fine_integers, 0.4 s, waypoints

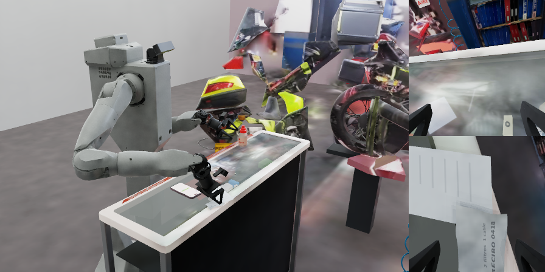R 527 -319 33, 24 33 -91, 82 -58 0, 77. L 450 247 138, 93 1 -36, -11 -95 -30, 89. Camera 973 -1649 837, -33 88 -34, 94 35 0
52698,-31904,3291,-25722,-13326,-5507,7661,44983,24691,13764,-24207,3825,-16514,8928

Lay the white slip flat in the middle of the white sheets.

52675,-31639,1020,-25734,-13307,-5540,7718,45181,24692,13941,-24207,3825,-16514,8928
